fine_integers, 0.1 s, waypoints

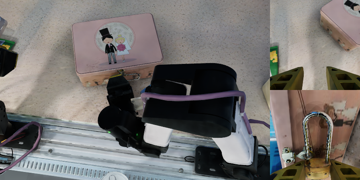R 184 25 46, 92 33 -22, -18 -16 -97, 28. L 149 266 194, 65 -24 -72, -34 -94 0, 28. Camera -135 -67 712, 41 5 -91, 13 -99 0
18420,2481,4555,-15966,10216,-9244,2833,14856,26592,19422,27553,-4890,11116,2796

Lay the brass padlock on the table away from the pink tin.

18807,2589,6819,-15150,10445,-8637,1004,14818,26522,19489,27564,-4879,11046,2848
